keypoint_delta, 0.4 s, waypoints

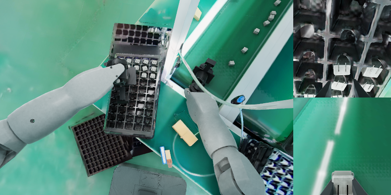R 309 934 376, 44 40 80, 87 0 -49, 17. L -96 776 246, -1 98 18, -100 0 -3, 23. Camera 918, -1 98 21, 100 1 0

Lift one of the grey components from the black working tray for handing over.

R498499501488500506509501494 L500502500503500500494500500
